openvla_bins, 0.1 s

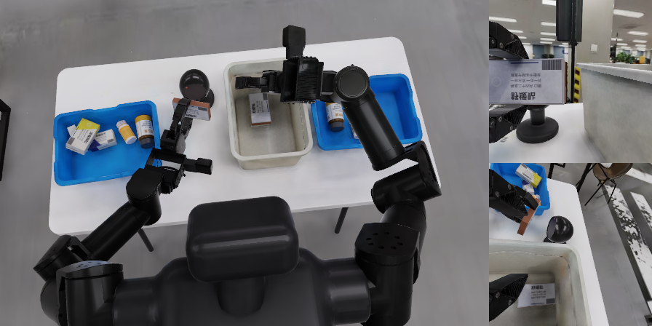R 17 -206 1173, -50 -10 86, 86 3 51, 83. L -168 -163 1294, 25 -83 50, 1 51 86, 61. Camera 1296, -2 -35 -94

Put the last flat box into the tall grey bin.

126 133 120 119 115 129 205 129 127 111 136 145 138 49
